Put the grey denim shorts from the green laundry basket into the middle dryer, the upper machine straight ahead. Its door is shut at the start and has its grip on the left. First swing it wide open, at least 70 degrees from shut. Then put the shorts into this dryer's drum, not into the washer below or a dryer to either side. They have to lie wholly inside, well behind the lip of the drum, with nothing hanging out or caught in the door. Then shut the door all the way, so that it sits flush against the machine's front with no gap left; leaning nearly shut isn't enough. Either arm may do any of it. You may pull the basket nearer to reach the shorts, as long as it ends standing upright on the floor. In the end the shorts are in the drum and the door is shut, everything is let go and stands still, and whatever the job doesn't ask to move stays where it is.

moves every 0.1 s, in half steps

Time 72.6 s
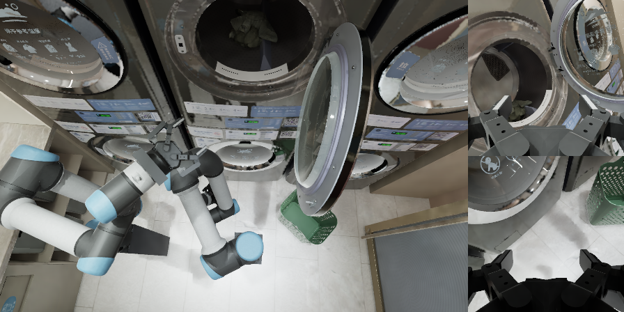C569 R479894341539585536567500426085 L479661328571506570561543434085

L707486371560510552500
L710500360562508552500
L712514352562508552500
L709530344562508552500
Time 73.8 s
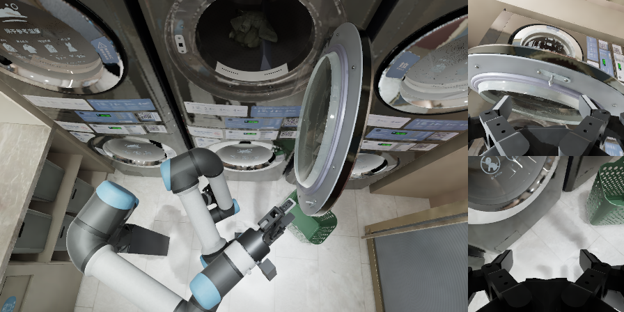C569 R479894341539585536567500426085 L541673280576501566515597481085

L600582384540504531500
L581574402534502528500
L562562421528502522500
L544546443519500515500
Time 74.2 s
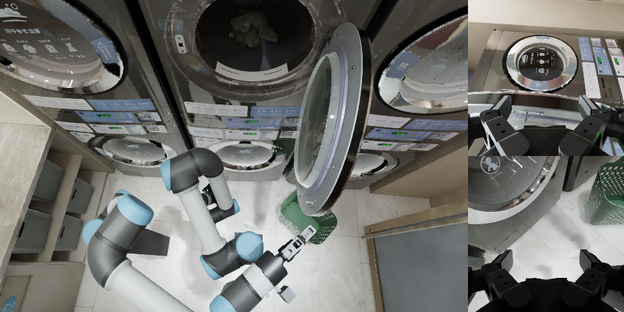C569 R479894341539585536567500426085 L552682267576500565503600496085

L529532464513500509500
L517518479506500506500
L509512489
L506506494
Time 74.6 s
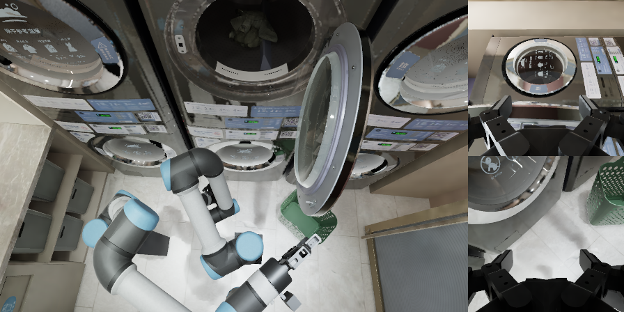C569 R479894341539585536567500426085 L554685264576500565500600500085

L504504496
L504504498
hold
hold
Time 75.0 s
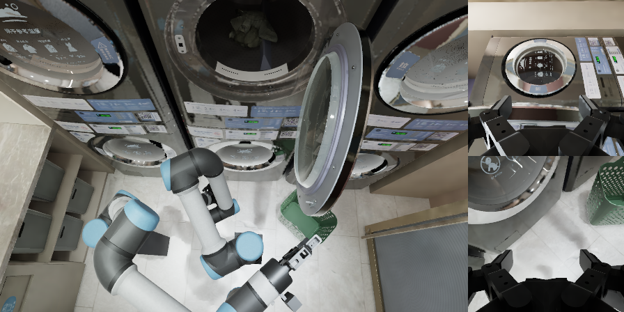C569 R479894341539585536567500426085 L555685264576500565500600500085

hold
hold
hold
L510498503500500500460
L523498506500500500460
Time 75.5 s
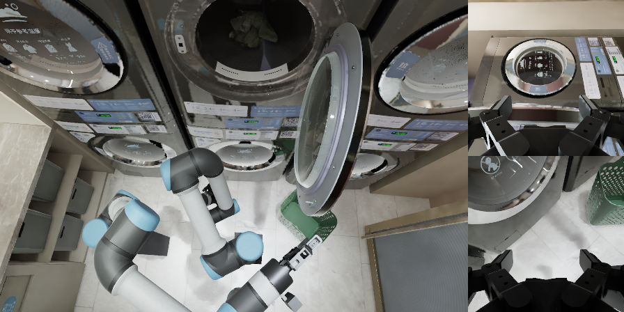C569 R479894341539585536567500426085 L555685264576500565500600500085

L533498508500500500460
L537500509
L539500513500500500460
L541500517500498500460
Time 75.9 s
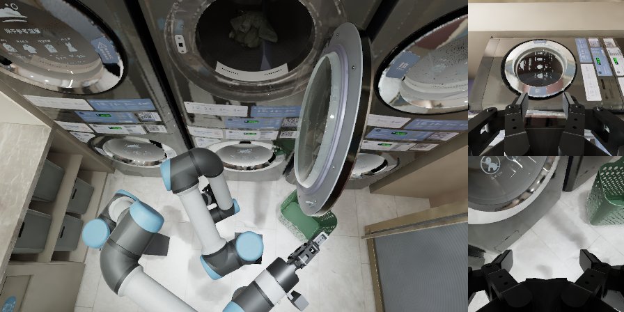C569 R479894341539585536567500426085 L559685264576500565500600500045

L542500521500498500460
L542500523500496500460
L540500529500494500467
L537500533500492500481
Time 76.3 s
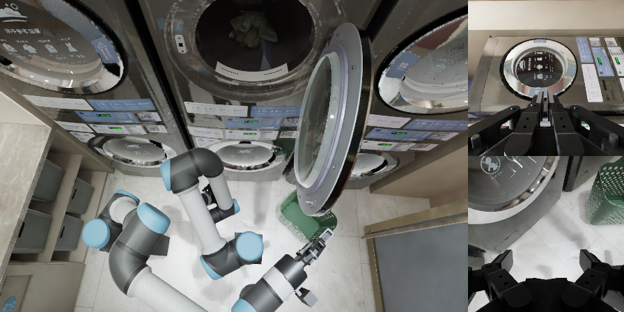C569 R479894342539585536567500426085 L564685267575500566500600500006

L535500538500490500494
L531500538500488500495
L523500542500486500500
L515500547500482500500
